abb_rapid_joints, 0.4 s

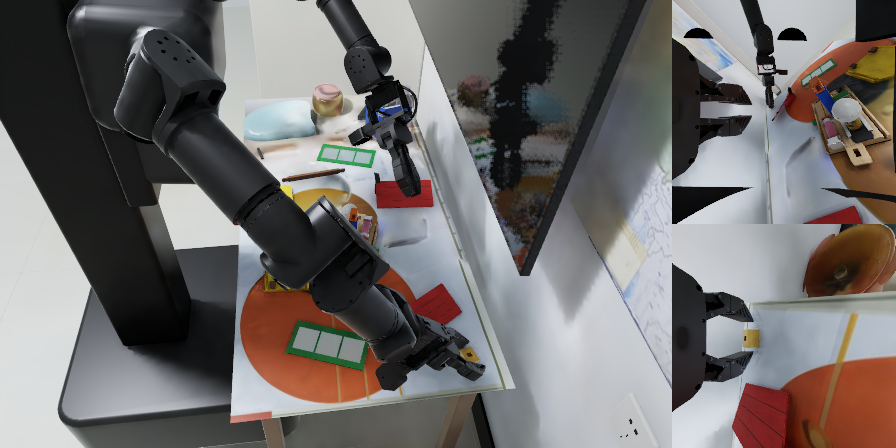R joints -60 -45 125 -58 78 14 4, 545 -339 22, 68 18 -71, -26 96 -1, 61. L joints -87 42 -124 -91 -72 -7 16, 465 19 199, 20 -83 -53, 66 51 -55, 22. Camera 194 -895 1032, 7 70 -71, 100 -9 0
T_ROB_R: MoveAbsJ [-60.2,-44.5,124.8,-58.2,78.0,13.9,4.1], vmax, fine, tool0;
T_ROB_R: g_MoveTo 61.4;
T_ROB_L: MoveAbsJ [-86.9,42.2,-123.6,-90.8,-72.3,-6.9,16.5], vmax, fine, tool0;
T_ROB_L: g_MoveTo 21.5;

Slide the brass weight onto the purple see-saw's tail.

T_ROB_R: MoveAbsJ [-59.7,-44.1,124.5,-57.4,77.6,13.9,3.4], vmax, fine, tool0;
T_ROB_R: g_MoveTo 20.4;
T_ROB_L: g_MoveTo 22.3;
